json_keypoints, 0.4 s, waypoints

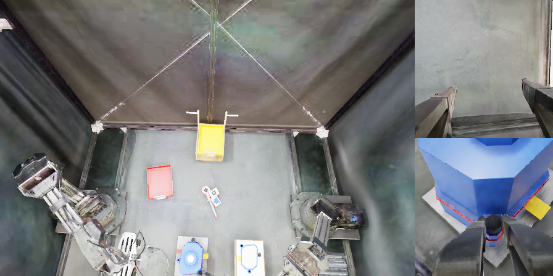R -233 26 69, 62 58 -53, 69 -73 0, 13. L -180 247 197, -1 -19 -98, -100 3 0, 57. Camera -167 16 1135, 44 0 -90, 2 -100 1
{"right": {"points": [-306.6, -44.2, 132.7, -243.8, 37.3, 68.8, -221.6, 13.7, 68.8]}, "left": {"points": [-178.5, 270.3, 314.5, -218.4, 248.3, 197.0, -141.2, 245.7, 196.7]}}

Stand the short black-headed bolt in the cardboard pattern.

{"right": {"points": [-306.4, -44.9, 175.7, -238.9, 31.7, 111.7, -225.3, 17.1, 111.7]}, "left": {"points": [-178.5, 270.3, 314.8, -218.8, 248.4, 197.3, -140.8, 245.9, 196.9]}}
